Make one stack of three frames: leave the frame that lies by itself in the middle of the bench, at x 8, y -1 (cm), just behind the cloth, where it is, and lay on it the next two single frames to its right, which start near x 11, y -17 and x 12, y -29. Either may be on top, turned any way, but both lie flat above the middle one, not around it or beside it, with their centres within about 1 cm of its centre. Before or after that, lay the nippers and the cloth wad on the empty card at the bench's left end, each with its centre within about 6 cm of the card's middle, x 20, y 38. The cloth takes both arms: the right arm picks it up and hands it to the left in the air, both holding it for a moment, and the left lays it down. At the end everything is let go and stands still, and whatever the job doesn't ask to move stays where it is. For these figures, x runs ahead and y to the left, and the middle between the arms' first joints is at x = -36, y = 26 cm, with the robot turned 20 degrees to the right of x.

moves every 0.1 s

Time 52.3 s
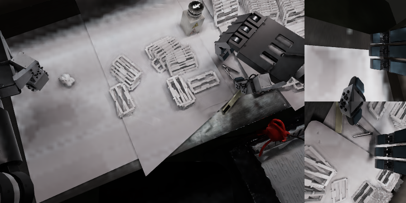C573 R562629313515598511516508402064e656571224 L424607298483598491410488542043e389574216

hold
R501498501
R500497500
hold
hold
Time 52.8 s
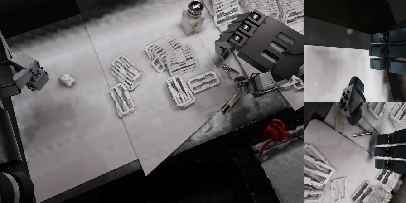C573 R563628314515598510517508402064e657570226 L424607298483598491410488542043e389574216

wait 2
R499502500500499500500
R497504501500498500500
R495503500500497500500
R496503501
R497503501
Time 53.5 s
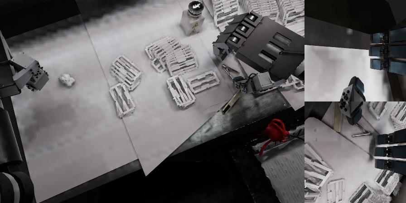C573 R562630314515598511520507402064e657570227 L424607298483598491410488542043e389574216

R499504500
R499504499
R499504499
R500503500
R500502500
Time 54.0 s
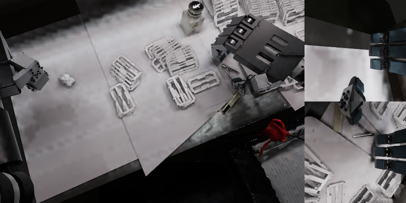C573 R561632314515598510520507402064e655571227 L424607298483598491410488542043e389574216

R499502500
R499502500
R500502500
R500502500
R500503500
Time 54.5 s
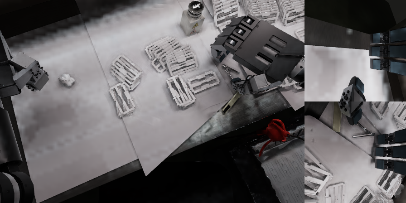C573 R561632314514598511520508402064e655571227 L424607298483598491410488542043e389574216

R500503500
R500503499
R500502500
hold
hold
